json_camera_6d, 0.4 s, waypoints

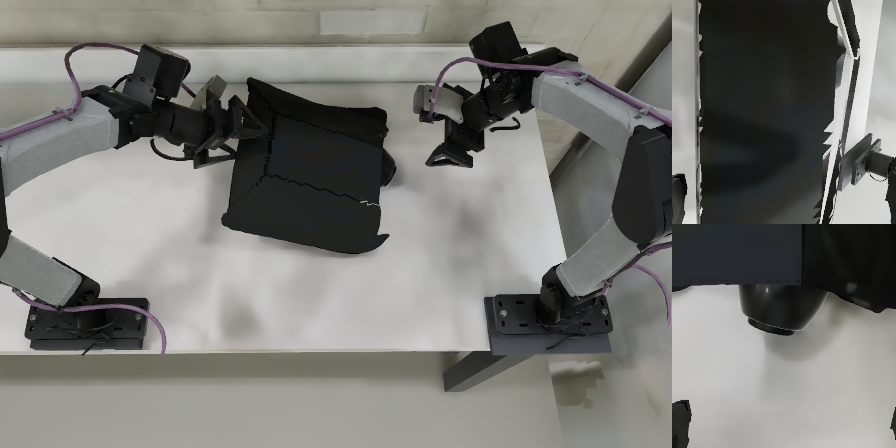R 173 -151 942, -56 28 78, 9 -91 40, 88. L -156 -141 910, 74 14 66, 66 -33 -68, 89. Camera 942, 2 -41 -91
{"right": {"position": [0.173, -0.151, 0.942], "rotation": [-0.824, -0.297, -0.482, 0.095, -0.911, 0.401], "gripper": 0.088}, "left": {"position": [-0.156, -0.141, 0.910], "rotation": [-0.122, -0.935, 0.333, 0.659, -0.327, -0.677], "gripper": 0.089}}

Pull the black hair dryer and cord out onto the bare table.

{"right": {"position": [0.154, -0.133, 0.962], "rotation": [-0.751, -0.383, -0.537, 0.168, -0.898, 0.406], "gripper": 0.090}, "left": {"position": [-0.193, -0.115, 0.960], "rotation": [-0.121, -0.912, 0.391, 0.467, -0.400, -0.788], "gripper": 0.090}}
